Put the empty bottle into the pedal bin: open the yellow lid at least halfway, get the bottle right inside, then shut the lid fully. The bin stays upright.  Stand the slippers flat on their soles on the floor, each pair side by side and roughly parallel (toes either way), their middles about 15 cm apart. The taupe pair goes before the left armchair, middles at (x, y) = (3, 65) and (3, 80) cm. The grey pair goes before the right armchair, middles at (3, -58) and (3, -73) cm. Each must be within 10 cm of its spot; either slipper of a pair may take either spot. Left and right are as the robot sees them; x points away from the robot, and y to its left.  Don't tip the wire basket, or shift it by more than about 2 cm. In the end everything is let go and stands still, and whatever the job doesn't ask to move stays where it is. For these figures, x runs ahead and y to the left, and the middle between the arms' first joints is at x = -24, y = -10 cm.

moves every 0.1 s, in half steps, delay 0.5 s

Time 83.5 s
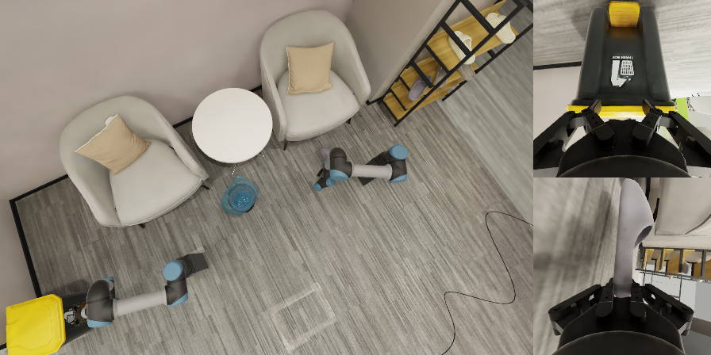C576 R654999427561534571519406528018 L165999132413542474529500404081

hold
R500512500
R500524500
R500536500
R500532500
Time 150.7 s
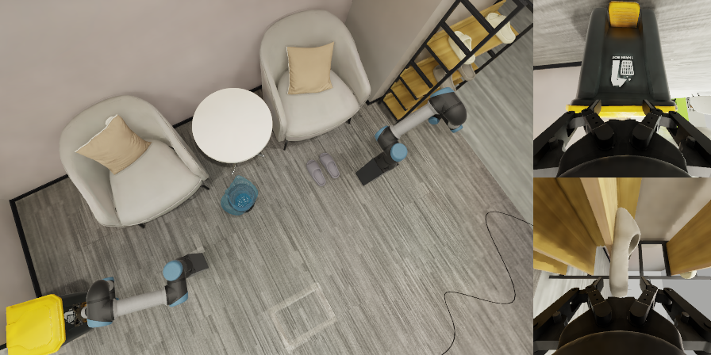C576 R865990556553500585500400500068 L165999132413542474529500404081

R500502500500500500470
R500500500500500500472
R500498500500500500472
R500498500500500500473
hold
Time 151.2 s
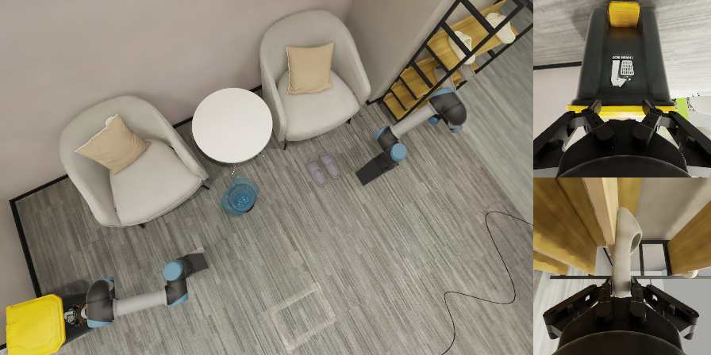C576 R866991556553500585500400500029 L165999132413542474529500404081

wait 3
R502488494
R501478488
R503470484
R503462480
R505456478
R505456478
R505466482
R503474488
R504484492
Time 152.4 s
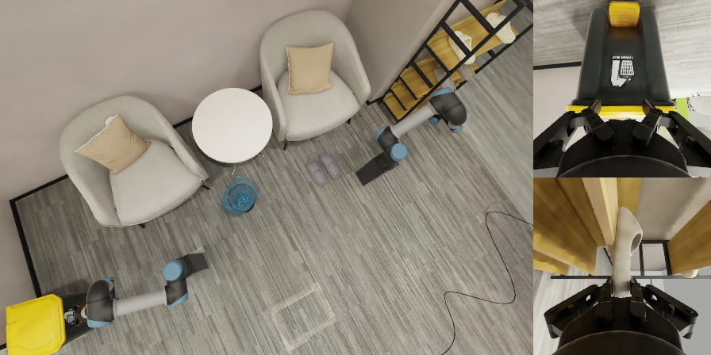C576 R866990555553500585501400500027 L165999132413542474529500404081

R502488494
R502490496
R502492496
R502492498
R502494498
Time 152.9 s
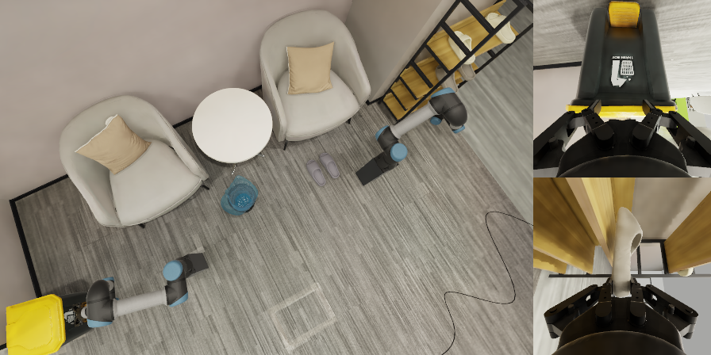C576 R866986553553500585501400500027 L165999132413542474529500404081

hold
hold
hold
hold
hold
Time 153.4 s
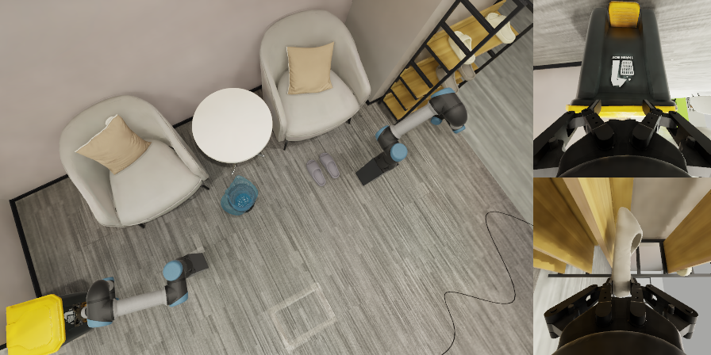C576 R866984552553500585501400500027 L165999132413542474529500404081

R500498498
R503482488498504500490
R508458471494506498490
R513428451492512498490
R516396429488516499490
R514368405484520499490
R505344383482524499490
R492328360478528499490
R474316341476530499490
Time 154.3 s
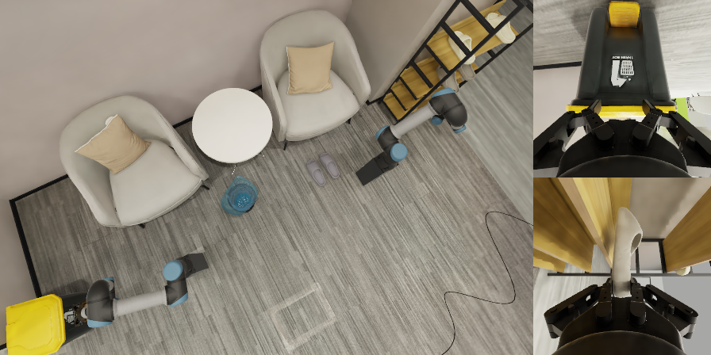C576 R867982551554501584500400501027 L165999132413542474529500404081

R452312327472532502490
R456358362478524501490
R435362356476526503490
R413366347474526504490
R386364331472530504490
